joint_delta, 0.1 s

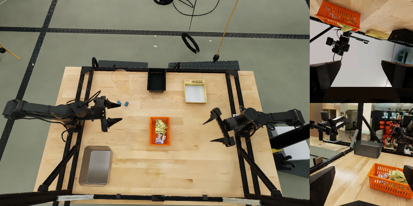R joints 6 -1 -5 5 -14 -4, -70 -227 166, -35 94 2, 93 35 9, 80. L joints 0 20 1 5 -11 -17, 28 206 144, 17 -96 -21, 94 22 -26, 80. Camera -295 25 1009, 40 0 -92, 2 -100 0

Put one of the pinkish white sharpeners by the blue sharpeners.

R495514512492497501500
